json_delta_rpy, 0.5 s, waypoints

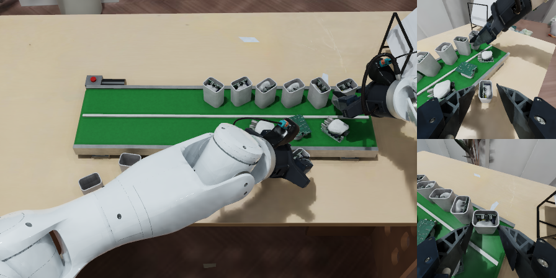R 678 -250 68, 62 37 -69, 51 -86 -1, 42. L 514 -131 77, 51 -54 -67, -72 -69 0, 42. Camera 3 -3 869, 57 4 -82, 4 -100 -2

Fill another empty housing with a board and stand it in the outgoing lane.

{"right": {"position": {"x": -0.3, "y": -3.7, "z": -0.7}, "rotation": {"roll": -0.3, "pitch": 0.1, "yaw": -0.1}, "grip": 0.71}, "left": {"position": {"x": 0.3, "y": 0.5, "z": 0.1}, "grip": 0.54}}
